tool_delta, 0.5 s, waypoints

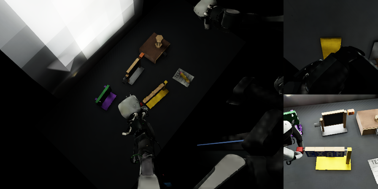R 319 820 631, -19 98 -7, -37 0 93, 30, tips -48 -100 66, -48 -44 71, -30 -74 2, -42 -74 -12, -52 -71 -29. L -8 898 213, 42 82 39, -67 -1 75, 18, tips 11 -91 76, 12 -46 77, 18 -73 14, 36 -72 6, 55 -70 -2. Camera 1011, 0 96 29, 100 0 0

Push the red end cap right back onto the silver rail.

R500500500500500500505t500501500i500499500 L493500505500500500482t500500500r500500500
